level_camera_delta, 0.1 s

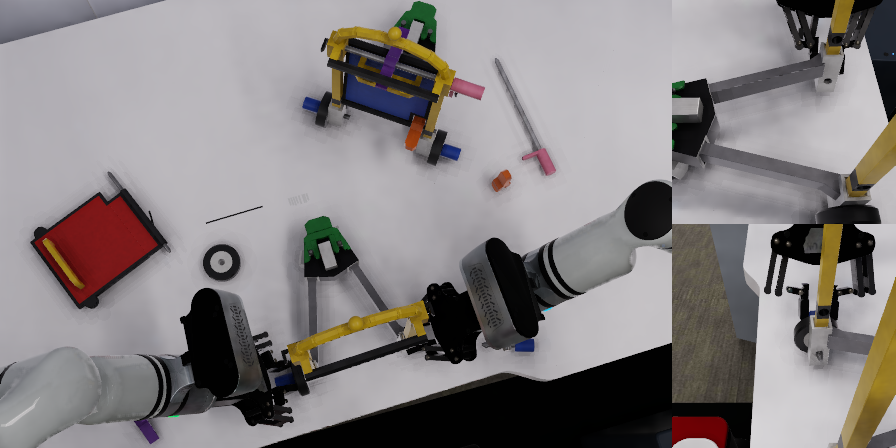R 91 942 119, -61 76 -22, -29 4 96, 17. L -62 935 74, 53 84 11, 31 -7 -95, 23. Camera 978, 0 97 26, 100 0 0

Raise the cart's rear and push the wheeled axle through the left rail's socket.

R501507499506500502483 L495493497500500500500
